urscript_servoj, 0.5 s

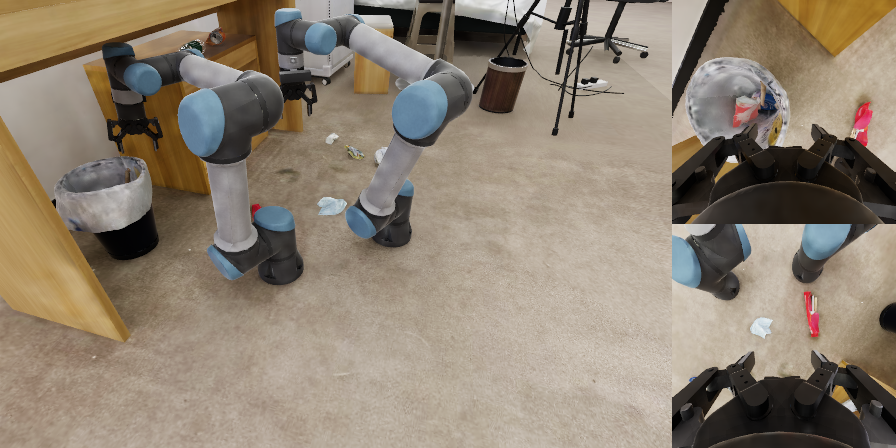R joints 202 -110 97 -77 -90 212, 261 40 406, 0 0 -100, 18 98 0, 85. L joints -158 -98 99 -93 -83 22, 349 531 345, 0 13 -99, 0 -99 -13, 85. Camera -853 399 885, 71 -32 -63, -41 -91 0
servoj([3.5264, -1.9178, 1.6963, -1.3470, -1.5689, 3.7086]) # right
rq_move(0) # right
servoj([-2.7554, -1.7142, 1.7202, -1.6289, -1.4509, 0.3899]) # left
rq_move(1) # left

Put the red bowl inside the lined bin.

halt
